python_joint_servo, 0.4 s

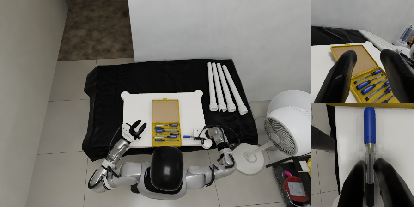R joints -41 -68 52 19 19 -10 65, 276 -189 58, 8 52 -85, 99 7 14, 7. L joints 22 51 4 -41 -70 7 -6, 268 128 213, 84 -54 1, -50 -79 36, 28. Camera -119 39 1155, 48 3 -88, 10 -100 2
right.servo_j([-0.724, -1.192, 0.911, 0.338, 0.336, -0.181, 1.142])
right.gripper.move(0.007)
left.servo_j([0.377, 0.896, 0.064, -0.710, -1.221, 0.120, -0.106])
left.gripper.move(0.028)

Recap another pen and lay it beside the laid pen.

right.servo_j([-0.715, -1.197, 0.909, 0.345, 0.338, -0.176, 1.139])
right.gripper.move(0.018)
left.servo_j([0.429, 0.905, 0.103, -0.700, -1.470, 0.157, -0.132])
left.gripper.move(0.029)
